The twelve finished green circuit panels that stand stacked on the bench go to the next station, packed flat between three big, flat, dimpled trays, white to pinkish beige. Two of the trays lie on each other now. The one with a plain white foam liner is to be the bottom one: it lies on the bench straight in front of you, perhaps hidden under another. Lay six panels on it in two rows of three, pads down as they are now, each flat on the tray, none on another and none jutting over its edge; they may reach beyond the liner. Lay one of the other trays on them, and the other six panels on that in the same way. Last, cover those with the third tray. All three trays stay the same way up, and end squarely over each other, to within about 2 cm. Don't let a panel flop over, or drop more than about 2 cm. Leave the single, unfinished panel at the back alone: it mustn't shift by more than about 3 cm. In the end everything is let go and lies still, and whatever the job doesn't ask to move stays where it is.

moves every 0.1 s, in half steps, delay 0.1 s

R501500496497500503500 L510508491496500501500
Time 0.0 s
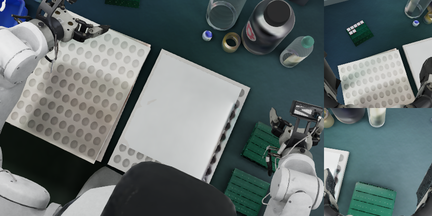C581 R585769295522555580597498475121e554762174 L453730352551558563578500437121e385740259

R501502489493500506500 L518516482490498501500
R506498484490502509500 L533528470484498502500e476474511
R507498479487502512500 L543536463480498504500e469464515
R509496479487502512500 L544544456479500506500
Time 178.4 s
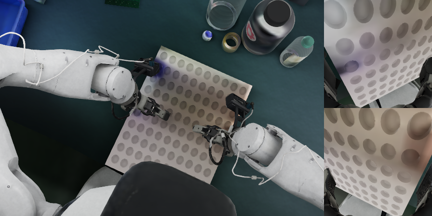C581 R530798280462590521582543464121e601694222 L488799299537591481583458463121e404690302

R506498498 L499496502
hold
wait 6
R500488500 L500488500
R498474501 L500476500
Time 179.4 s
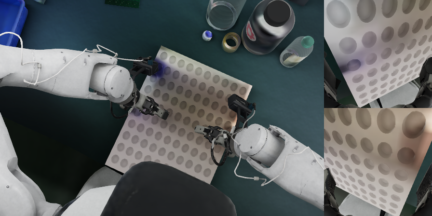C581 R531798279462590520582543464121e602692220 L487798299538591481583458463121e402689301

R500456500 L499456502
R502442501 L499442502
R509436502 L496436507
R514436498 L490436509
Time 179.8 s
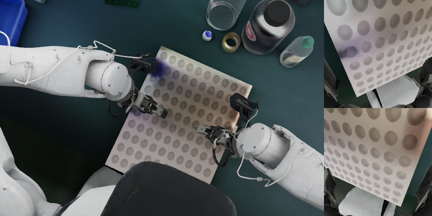C581 R531788278462590520582543463121e603688217 L486788299537591481583458463121e398685300

R520438496 L483438513
R524440495 L481440514
R524450495 L481450514
R523458493 L480460512
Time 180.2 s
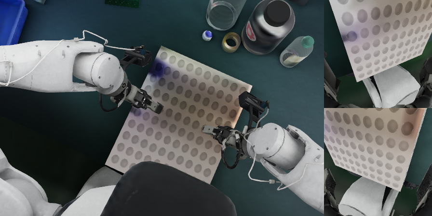C581 R535777277461590520582543464121e605683211 L483777301538591481583458463121e392680296

R513478496 L488478508
R504492501 L497492505
hold
hold
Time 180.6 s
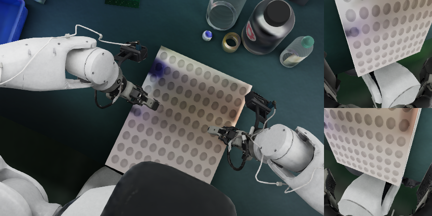C581 R537773276462590521582544464121e606681207 L481773302538591481583458463121e389678294

hold
hold
hold
hold
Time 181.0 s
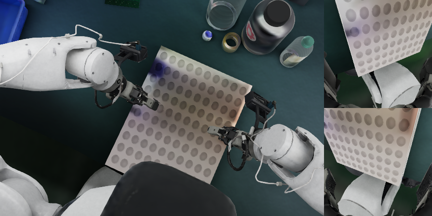C581 R537773276462590521582543464121e606681207 L481773302538591482583458463121e389678294

hold
hold
hold
hold
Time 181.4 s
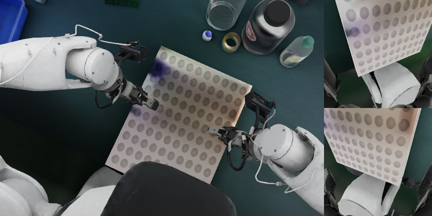C581 R537773276462590521582543464121e606681207 L481773302538591482583458463121e389678294

hold
hold
hold
hold
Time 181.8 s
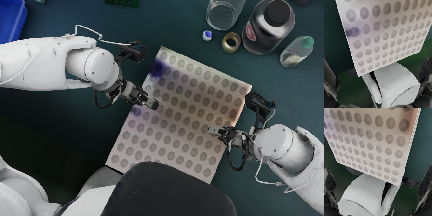C581 R537773276462590521582543464121e606681207 L481773302538591482583458463121e389678294

done
